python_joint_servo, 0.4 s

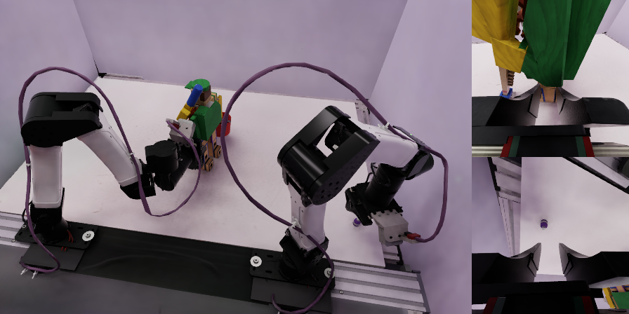R joints -53 79 51 -62 -1 107, 163 -465 72, -1 1 -100, -34 94 2, 41. L joints -66 110 36 72 -54 -3, 295 -8 102, 98 -19 -2, -19 -98 0, 32. Camera -346 -219 727, 70 11 -71, 15 -99 0
right.servo_j([-0.920, 1.387, 0.896, -1.089, -0.012, 1.868])
right.gripper.move(0.041)
left.servo_j([-1.159, 1.925, 0.625, 1.259, -0.950, -0.051])
left.gripper.move(0.032)

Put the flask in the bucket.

right.servo_j([-0.958, 1.444, 0.848, -0.987, -0.014, 1.973])
right.gripper.move(0.042)
left.servo_j([-1.162, 1.943, 0.617, 1.207, -0.971, -0.046])
left.gripper.move(0.020)
